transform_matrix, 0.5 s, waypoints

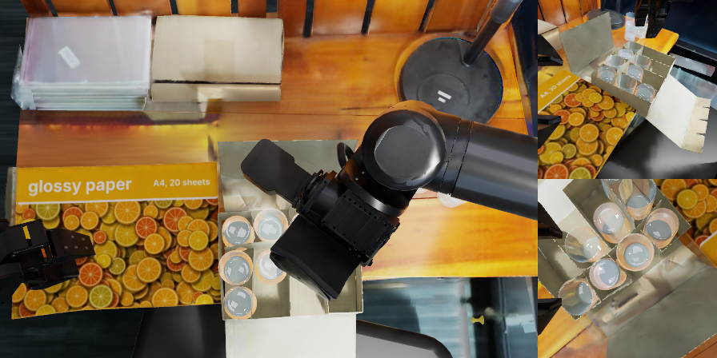R 282 -30 136, 1 0 -100, 85 -53 1, 55. L 224 284 193, 23 -69 -69, -47 55 -70, 49. Camera 156 39 990, 23 2 -97, 9 -100 0
right matrix: 0.534 0.846 0.011 0.282 0.846 -0.534 0.002 -0.030 0.008 0.008 -1.000 0.136; gripper: 0.055
left matrix: -0.856 -0.466 0.225 0.224 -0.478 0.545 -0.689 0.284 0.198 -0.697 -0.689 0.193; gripper: 0.049

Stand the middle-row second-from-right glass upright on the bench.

right matrix: 0.550 0.835 -0.003 0.259 0.835 -0.550 0.004 -0.007 0.002 -0.004 -1.000 0.082
